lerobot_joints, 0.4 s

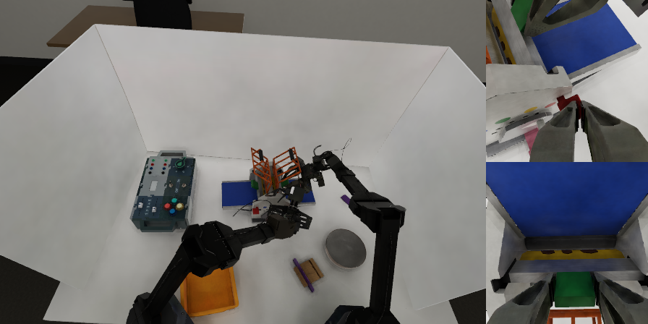R joints 4 42 -17 47 74 70, 500 -103 138, -9 71 -70, -99 -12 1, 32. L joints -56 31 5 62 30 -88, 389 -122 119, 67 -20 -72, -29 -96 0, 0. Camera -73 63 980, 62 1 -78, 5 -100 3
{"right_j1.pos": 4.2, "right_j2.pos": 42.5, "right_j3.pos": -17.5, "right_j4.pos": 47.0, "right_j5.pos": 74.2, "right_j6.pos": 70.2, "right_grip.pos": 48, "left_j1.pos": -55.8, "left_j2.pos": 31.2, "left_j3.pos": 5.5, "left_j4.pos": 61.7, "left_j5.pos": 30.0, "left_j6.pos": -88.5, "left_grip.pos": 0}

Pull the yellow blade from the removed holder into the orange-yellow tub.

{"right_j1.pos": -2.1, "right_j2.pos": 38.8, "right_j3.pos": -21.8, "right_j4.pos": 44.7, "right_j5.pos": 84.0, "right_j6.pos": 73.0, "right_grip.pos": 0, "left_j1.pos": -56.4, "left_j2.pos": 21.6, "left_j3.pos": 11.1, "left_j4.pos": 59.0, "left_j5.pos": 32.0, "left_j6.pos": -82.3, "left_grip.pos": 0}
